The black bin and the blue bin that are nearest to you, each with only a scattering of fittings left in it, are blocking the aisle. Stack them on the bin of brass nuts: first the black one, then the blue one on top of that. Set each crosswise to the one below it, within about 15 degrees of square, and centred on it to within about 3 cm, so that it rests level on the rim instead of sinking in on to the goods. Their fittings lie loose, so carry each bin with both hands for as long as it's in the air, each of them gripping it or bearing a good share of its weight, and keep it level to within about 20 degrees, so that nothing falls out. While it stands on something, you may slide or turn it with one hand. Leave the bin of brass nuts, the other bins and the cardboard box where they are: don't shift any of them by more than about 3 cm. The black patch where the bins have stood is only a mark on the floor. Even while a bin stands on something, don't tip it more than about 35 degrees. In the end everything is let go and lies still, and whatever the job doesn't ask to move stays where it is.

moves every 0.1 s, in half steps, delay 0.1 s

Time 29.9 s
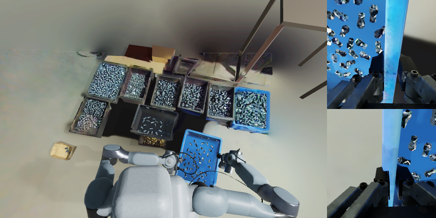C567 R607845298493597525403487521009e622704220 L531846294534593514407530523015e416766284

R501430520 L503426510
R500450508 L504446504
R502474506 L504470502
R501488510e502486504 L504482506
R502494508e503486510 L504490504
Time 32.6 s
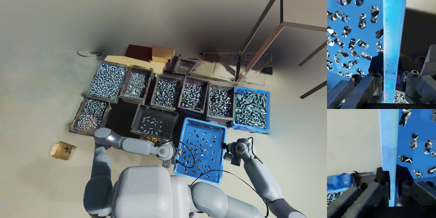C567 R599796307494596527403487522008e617688204 L523796301535592515408531522016e410740303

R442486539 L444488541e432438506
R444486537 L446488539e435428509
R444486539 L446488543
R440490539 L444492543
R444490539e511514555 L446492541e441458485
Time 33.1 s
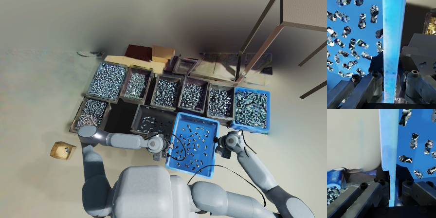C567 R584793317494596527403488522008e621690218 L508793311535593515408531523016e393727303

R444488541e509516557 L446490543e443452483
R440490541 L442492545
R444494537 L446494539
R444492537 L446494541
R442492543 L443494547
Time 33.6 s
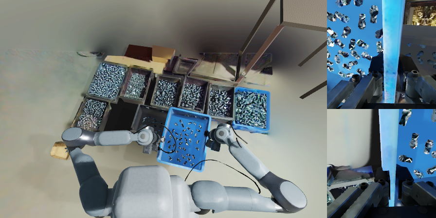C567 R572791326494596527403488521008e623696232 L496791319535593515408531523016e380720297

R444492543 L447494547
R446492541 L448494545
R442492541 L443494547
R444492541 L446494545
R444494541 L446496545
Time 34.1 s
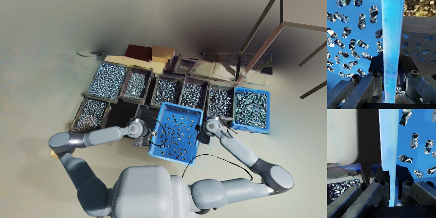C567 R558790336494596527403488521008e621705249 L483790329535593515408531524016e370716290

R440496543502498502493 L441498547
R442494541 L443498547
R444494541 L445498547
R440496543 L439498549
R442498541 L441498547
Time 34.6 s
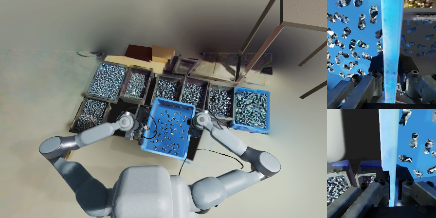C567 R545790346494596527403488521008e616712265 L469790338535593515408531524016e363714283

R442498539 L444500545500496498490
R440500539 L439500547e483474481
R442500537e465494562 L442500545e485470485
R442504537e463486560 L444502545
R446506535 L448506541
